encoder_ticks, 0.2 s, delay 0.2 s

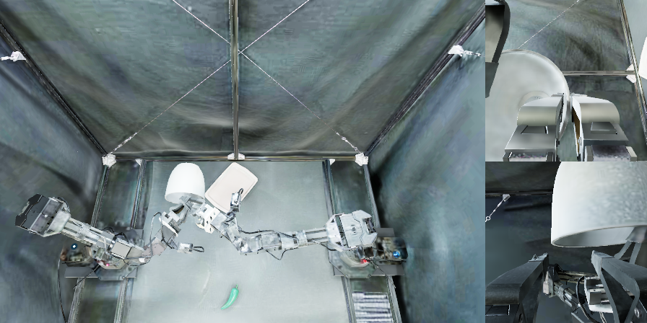R joints 7 19 -16 89 -48 3, 79 148 397, 65 76 -3, -2 -2 -100, 46. L joints -19 -22 54 101 74 -33, 118 157 298, 79 -62 1, 1 0 -100, 5. Camera -227 -5 1251, 46 -2 -89, -1 -100 2
2132,2262,1864,3059,1500,2082,46,1834,1800,2667,3196,2893,1667,5

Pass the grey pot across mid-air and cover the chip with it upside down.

2115,2268,1832,3057,1518,2065,45,1834,1800,2667,3196,2893,1667,0
